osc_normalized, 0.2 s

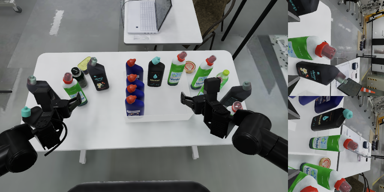R 510 -238 205, 84 15 -53, 18 -98 1, 93. L 507 293 204, 91 2 -42, 3 -100 1, 97. Camera 146 -7 851, 47 -3 -88, -2 -100 2

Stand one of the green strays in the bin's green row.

[0.006, -0.063, 0.004, 0.001, -0.036, -0.224, -0.75, -0.004, -0.018, -0.001, -0.004, -0.002, -0.008, -0.80]
